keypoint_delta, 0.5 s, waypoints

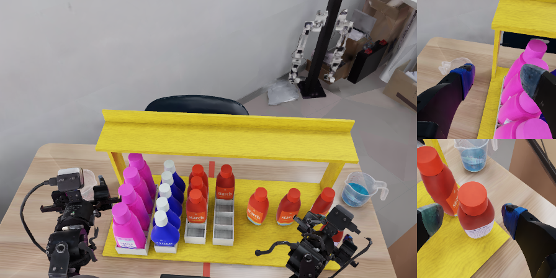R 318 758 356, 61 50 61, 71 0 -71, 60. L -284 628 416, -13 31 94, 99 -1 14, 47. Camera 940, 0 76 65, 100 0 0

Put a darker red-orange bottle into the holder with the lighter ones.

R516513515497499505503499499 L500500500504500500496500499
